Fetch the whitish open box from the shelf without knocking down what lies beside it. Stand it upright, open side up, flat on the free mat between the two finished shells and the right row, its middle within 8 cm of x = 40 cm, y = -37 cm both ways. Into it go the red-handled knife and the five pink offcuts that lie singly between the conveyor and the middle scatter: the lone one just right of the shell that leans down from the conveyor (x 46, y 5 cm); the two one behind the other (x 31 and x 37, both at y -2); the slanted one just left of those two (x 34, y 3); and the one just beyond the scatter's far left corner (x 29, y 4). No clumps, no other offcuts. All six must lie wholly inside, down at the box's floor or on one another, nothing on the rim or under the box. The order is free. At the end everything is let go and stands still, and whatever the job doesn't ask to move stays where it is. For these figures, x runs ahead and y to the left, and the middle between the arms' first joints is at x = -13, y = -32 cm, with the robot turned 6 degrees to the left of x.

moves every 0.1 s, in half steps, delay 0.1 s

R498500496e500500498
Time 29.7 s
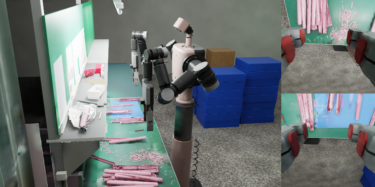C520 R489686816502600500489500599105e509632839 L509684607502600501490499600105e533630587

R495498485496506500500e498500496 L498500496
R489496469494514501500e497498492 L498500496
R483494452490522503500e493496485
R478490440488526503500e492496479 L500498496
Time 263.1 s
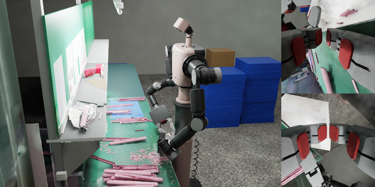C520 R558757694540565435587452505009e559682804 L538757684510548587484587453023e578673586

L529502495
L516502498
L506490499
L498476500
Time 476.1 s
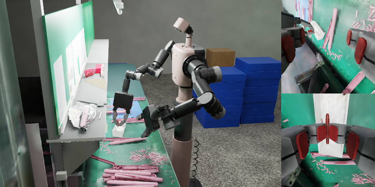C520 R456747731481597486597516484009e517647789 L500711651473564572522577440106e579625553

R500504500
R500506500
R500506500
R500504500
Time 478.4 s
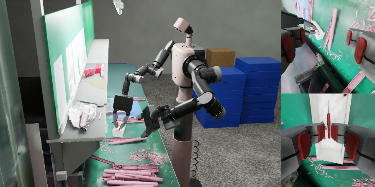C520 R456752731482597487598516484022e517647788 L500711651473564572522577440106e579625553

hold
R500488500
R500476500
R498472500
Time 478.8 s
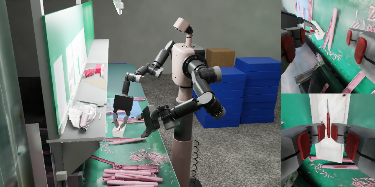C520 R457751731482598487598515485021e517646788 L500711651473564572522577440106e579625553

R498472500
R500472500
R504476504500500500512
R507476509502498500512
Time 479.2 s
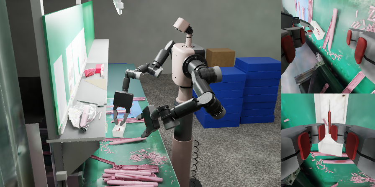C520 R457744731482597486598516485026e516646789 L500711651473564572522577440106e579625553

R507476511
R507476509500498498500
R509478509502498496500
R505484509
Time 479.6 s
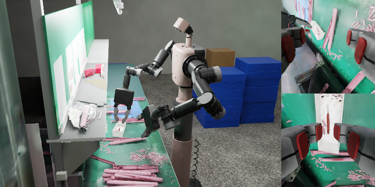C520 R459740733484598487598515486033e515646791 L500711651473564572522577440106e579625553

R507486511502498498525
R515484515502496498525
R514484517502496498507
R513484515502498496500
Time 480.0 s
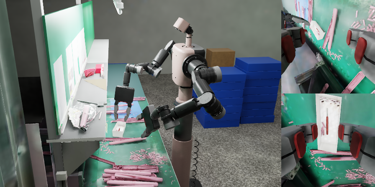C520 R461735736485598489598513489057e514645792 L500711651473564572522577440106e579625553

R512484517502498496500
R515484515502496496500
R515486515502496496500
R511486513
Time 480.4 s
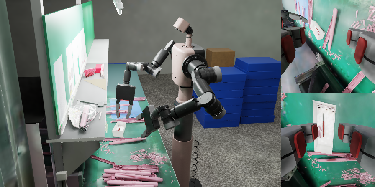C520 R465733739489599491599510491057e514645794 L500711651473564572522577440106e579625553

R511486513502498498526
R514488517504496496526
R514486517504496496507
R515484515
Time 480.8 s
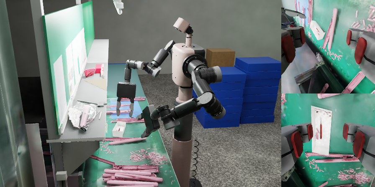C520 R467730742491599492599508494082e513645795 L500711651473564572522577440106e579625553

R515486515502498498500
R515486515502496496500
R514484517502496496500
R513486515502498498500
